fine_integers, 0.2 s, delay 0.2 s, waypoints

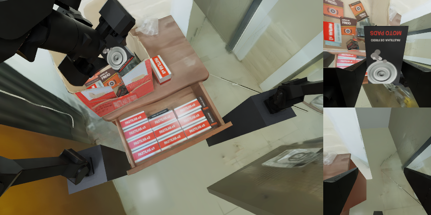R 352 -397 285, 77 2 -64, 1 -100 -1, 86. L 206 151 318, 33 -40 -86, 26 -84 48, 58. Camera -72 121 647, 31 -10 -95, -31 -95 0
35193,-39662,28505,-28318,-92,-13270,8600,20596,15069,31831,26084,4579,3620,5789

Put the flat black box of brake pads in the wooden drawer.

35192,-39663,28476,-28318,-92,-13271,8600,10504,9955,25831,27552,2588,1176,5556
